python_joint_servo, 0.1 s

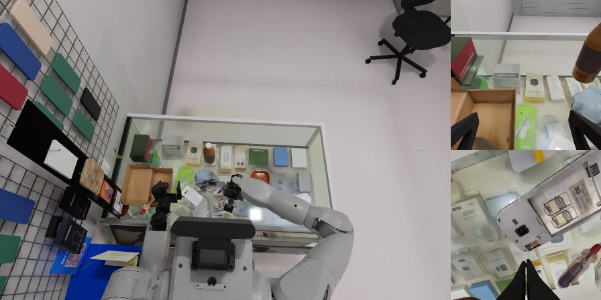R joints -44 -41 78 106 40 8 81, 433 -67 47, 0 0 -100, 29 96 0, 1. L joints -30 4 3 -126 5 26 0, 449 250 147, 93 0 -36, 1 -100 1, 89. Camera 57 -16 1336, 44 0 -90, 5 -100 2
right.servo_j([-0.767, -0.712, 1.361, 1.850, 0.698, 0.139, 1.411])
right.gripper.move(0.001)
left.servo_j([-0.526, 0.067, 0.049, -2.194, 0.087, 0.460, 0.007])
left.gripper.move(0.089)

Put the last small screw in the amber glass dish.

right.servo_j([-0.771, -0.712, 1.357, 1.847, 0.693, 0.135, 1.419])
right.gripper.move(0.000)
